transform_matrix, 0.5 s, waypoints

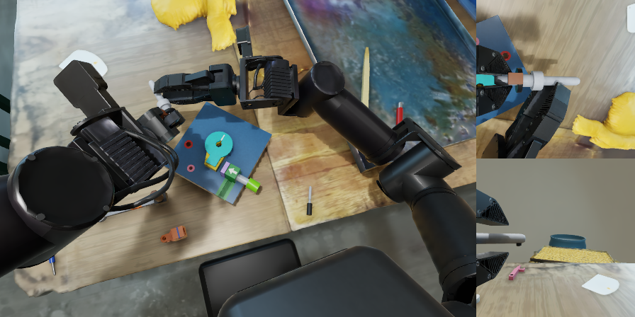R 521 118 212, 24 95 -18, 3 -19 -98, 35. L 439 110 215, 54 -19 -82, 27 -88 39, 13. Camera 170 38 709, 31 -8 -95, -25 -97 0
right matrix: 0.969 0.027 0.245 0.521 -0.235 -0.191 0.953 0.118 0.072 -0.981 -0.178 0.212; gripper: 0.035
left matrix: 0.795 0.274 0.541 0.439 0.436 -0.879 -0.195 0.110 0.422 0.391 -0.818 0.215; gripper: 0.013

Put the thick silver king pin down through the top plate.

right matrix: 0.968 0.026 0.249 0.532 -0.240 -0.190 0.952 0.103 0.072 -0.981 -0.178 0.215
left matrix: 0.794 0.274 0.543 0.439 0.436 -0.879 -0.195 0.110 0.424 0.391 -0.817 0.215; gripper: 0.000
